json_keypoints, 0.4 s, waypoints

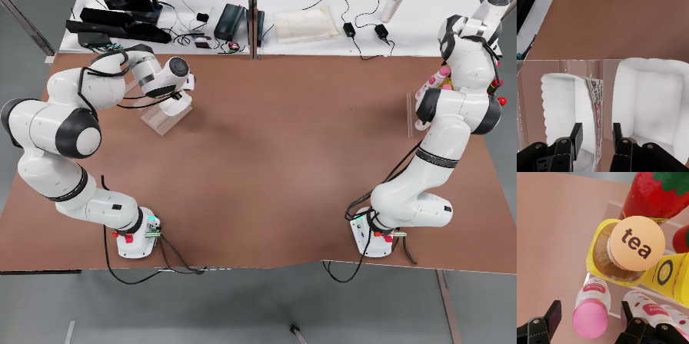R 677 -906 232, 2 -20 -98, -99 -17 1, 68. L 578 416 200, 36 43 -83, -54 -63 -56, 34. Camera -205 0 1213, 35 -1 -94, 0 -100 1
{"right": {"points": [674.6, -881.7, 349.4, 720.7, -898.4, 231.3, 633.9, -913.4, 232.4]}, "left": {"points": [535.1, 364.4, 298.9, 563.9, 399.3, 184.6, 592.9, 433.1, 214.8]}}

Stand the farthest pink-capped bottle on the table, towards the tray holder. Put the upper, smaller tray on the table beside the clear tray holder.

{"right": {"points": [672.2, -873.7, 339.5, 719.6, -890.6, 222.1, 633.2, -905.9, 222.2]}, "left": {"points": [544.8, 371.5, 286.9, 573.2, 406.1, 172.3, 602.2, 440.0, 202.4]}}
